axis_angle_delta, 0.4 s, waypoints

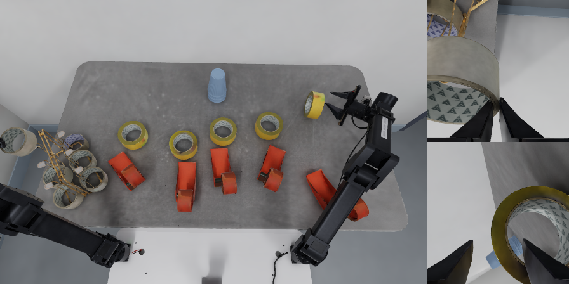R 572 -479 108, 68 66 -32, -51 11 -86, 45. L 313 666 224, 62 -1 -78, -4 100 -5, 5. Camera 0 1 907, 42 -1 -91, 1 -100 1

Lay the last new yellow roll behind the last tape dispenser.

right position: 2.6 2.6 -1.5; rotation: -0.71 0.63 0.31 0.4; gripper: 4.0
left position: 0.5 0.4 -4.5; rotation: 0.80 0.05 -0.60 1.7; gripper: 0.0
